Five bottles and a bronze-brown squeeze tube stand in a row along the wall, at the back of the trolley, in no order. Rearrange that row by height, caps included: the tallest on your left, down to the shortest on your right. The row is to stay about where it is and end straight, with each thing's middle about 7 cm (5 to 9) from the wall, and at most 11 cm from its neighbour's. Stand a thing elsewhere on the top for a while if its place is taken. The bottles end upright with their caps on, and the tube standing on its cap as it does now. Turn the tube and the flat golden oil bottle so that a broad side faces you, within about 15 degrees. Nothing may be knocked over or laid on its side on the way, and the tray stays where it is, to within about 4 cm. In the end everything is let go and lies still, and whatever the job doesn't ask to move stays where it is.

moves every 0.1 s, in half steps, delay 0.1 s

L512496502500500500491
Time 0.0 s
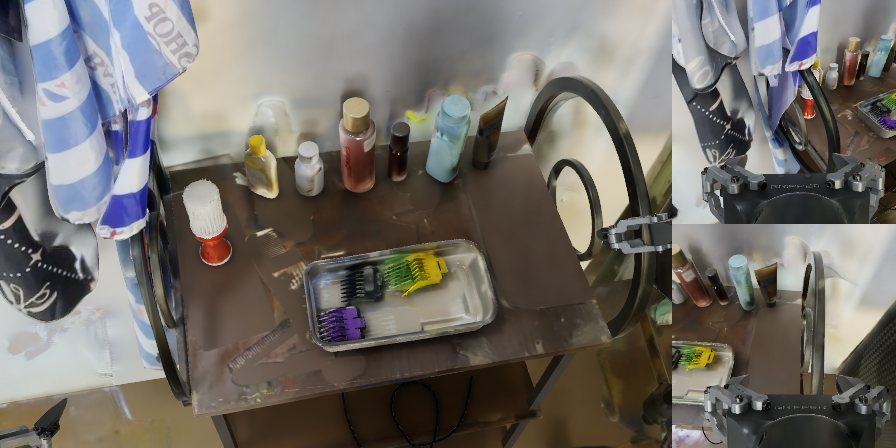C557 R590684370488582557598499522103e679612287 L416684323518558579597504475102e440654182

L522490503500500498491
L529486506500500498482e499462490
L527486506500500498482e497448490
L528492502498502500482
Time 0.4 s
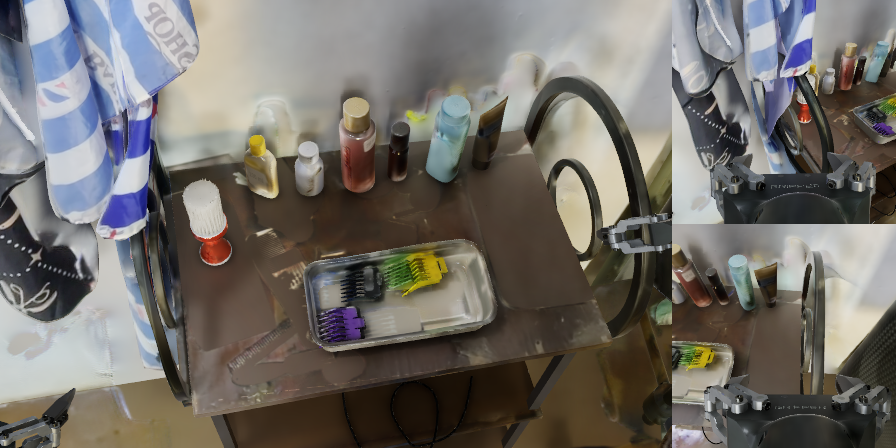C557 R590684370488582557598499522103e679612287 L420682324519557580597502476087e440651181

L525490505498500498482
L524490505498500498482e499458494
L522490505500502500482e499444492
L518496500500502502482
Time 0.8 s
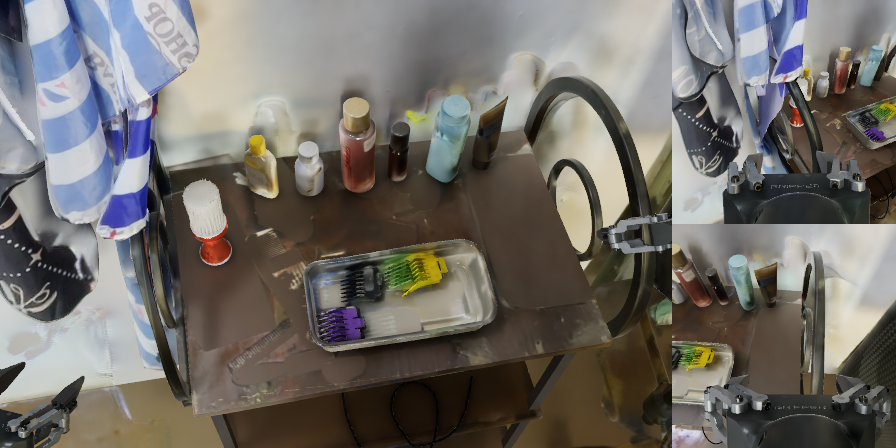C557 R590684370488582557598499522103e679612287 L425680325520558579597500476063e440645180

L516494502500500502482
L514494502500500500484e503468496
L514494502500500500491e501462496
L510498499
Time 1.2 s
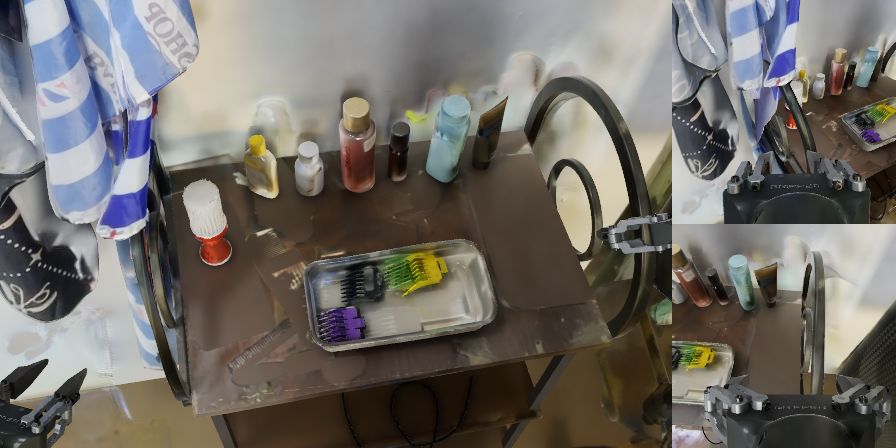C557 R590684370488582557598499522103e679612287 L428679325520558579597501475041e440639179

L512494502
L510496501
L510496501e502484498
L510496501e502482498
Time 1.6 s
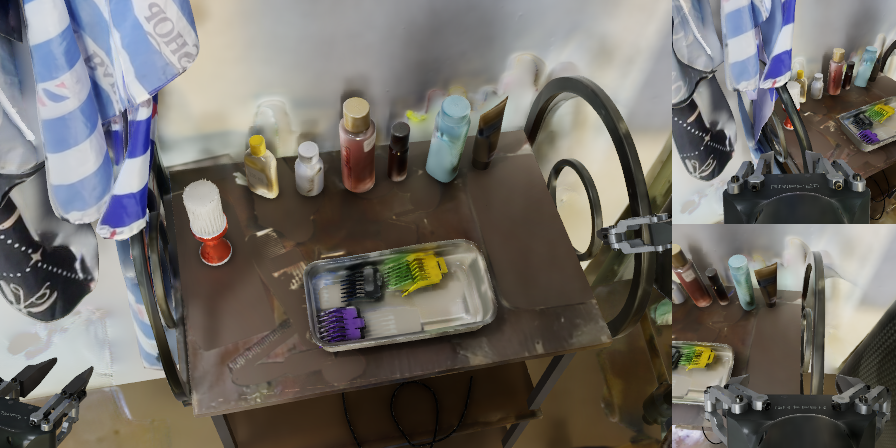C557 R590684370488582557598499522103e679612287 L430678326520558579597501475040e440637179

L508496501
L508494501
L508496501
L510496501
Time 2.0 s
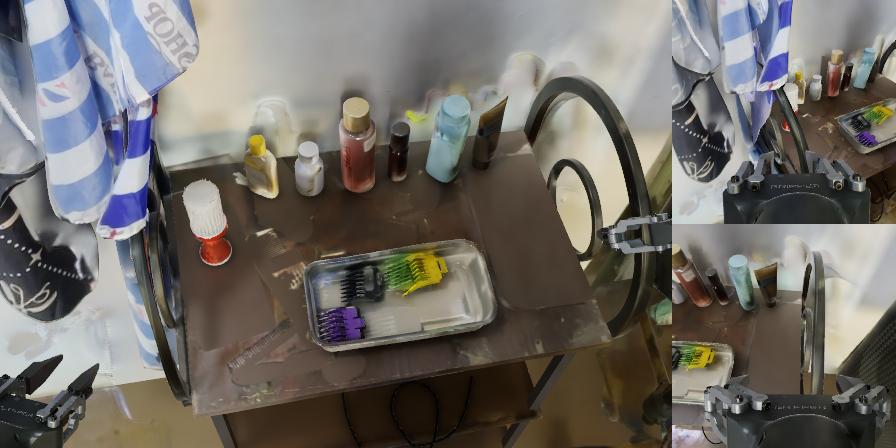C557 R590684370488582557598499522103e679612287 L431678326520558579597501475040e440635179

L510496501
L510494501
L508496501e502488498
L504496501e502488498
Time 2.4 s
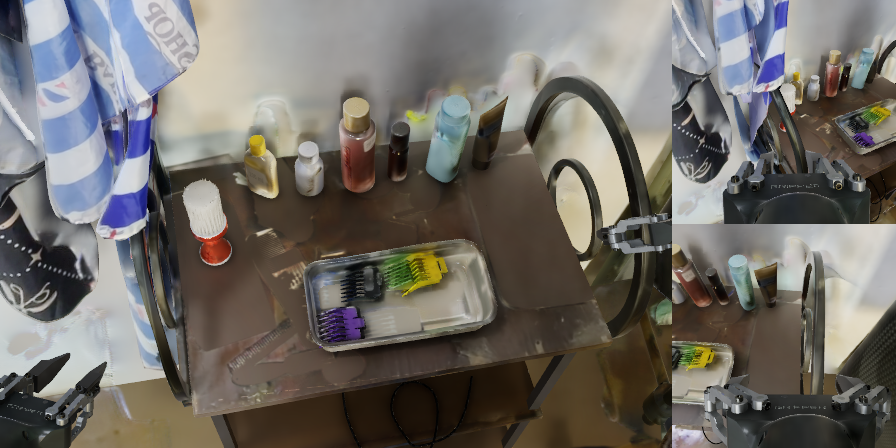C557 R590684370488582557598499522103e679612287 L434677327520558579597501475039e440635179

hold
hold
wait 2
L501498504e498500502
L512496518505502497500e486504510
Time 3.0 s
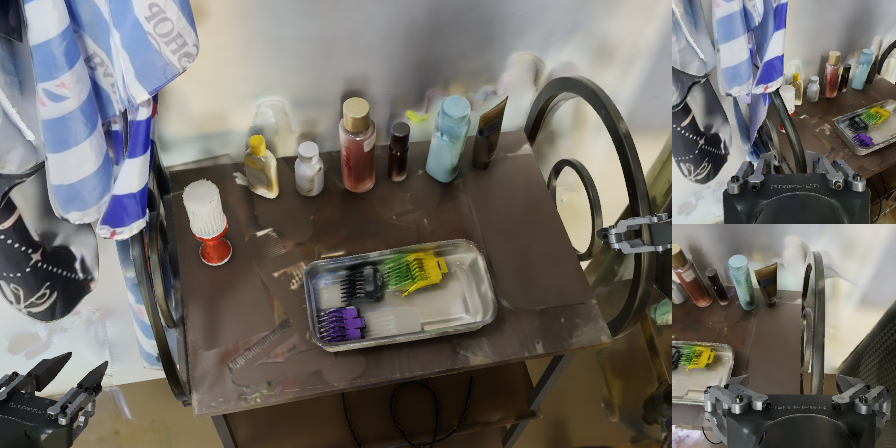C557 R590684370488582557598499522103e679612287 L434677327520558579597501475039e440634179

L525494538509506491500e471510522
L539490556512510487500e455516534
L549486569514512484500e441520548
L562482581515512480500e433520560
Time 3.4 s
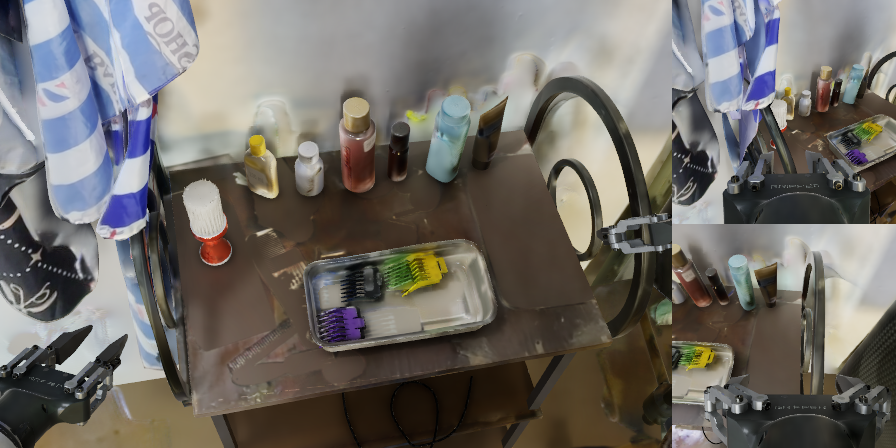C557 R590684370488582557598499522103e679612287 L440675335527551582596497471039e433635184

L570482590515512476500e427520575
L582480598516512474500e423520590
L587482601514512472500e423516605
L595484600510512471500e425508619
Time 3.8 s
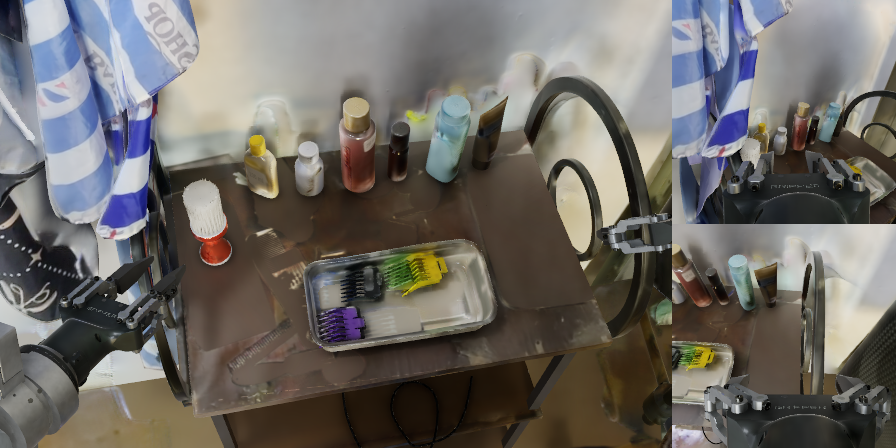C557 R590684370488582557598499522103e679612287 L453671352540537584592486463039e421639197

L597492600504508472500e432500630
L600502596499506476500e440492641
L600516592495504479500e451482651
L597530588488502482500e465472657
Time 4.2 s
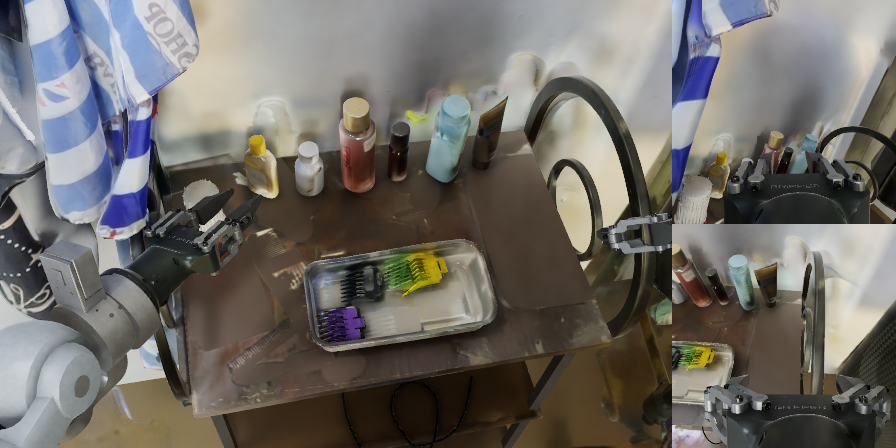C557 R590684370488582557598499522103e679612287 L476669375552524582584468457039e406638227

L592546581484498488500e480460659
L581564576480494495500e496452659
L570578566477490503500e513438655
L546582561478488511500e529426645
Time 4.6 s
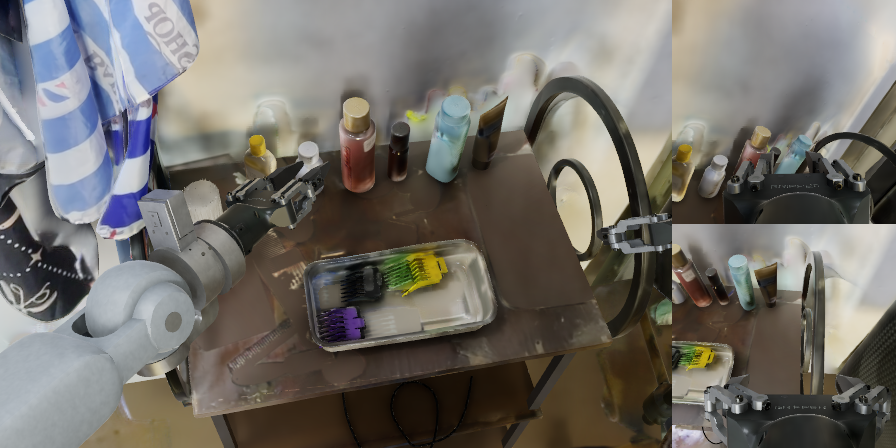C557 R590684370488582557598499522103e679612287 L494679391551529581582456464039e403630259

L527586552479484517500e542422635
L500586546483480524500e556420623
L480578540484480526500e566418608
L456566538488476529500e572420595
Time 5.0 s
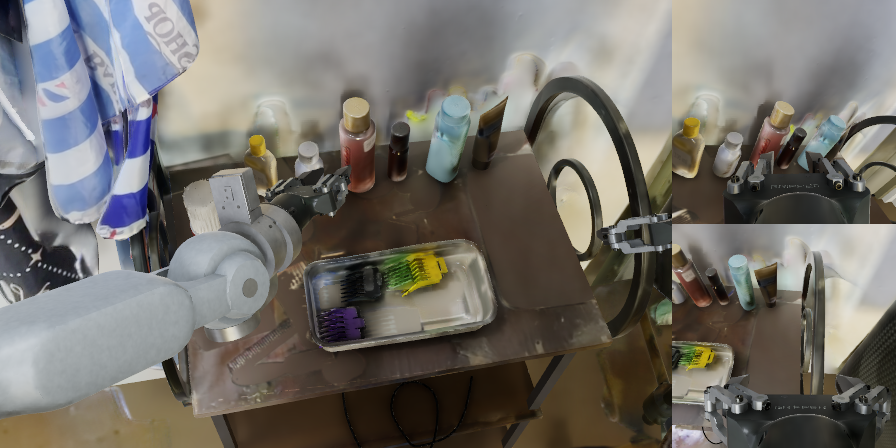C557 R590684370488582557598499522103e679612287 L499696401536546581591462481039e412614286

L438550538491474533500e578422581
L429534533495476534500e580428567
L425516532500478530500e578434553
L422504528500478528500e571442542
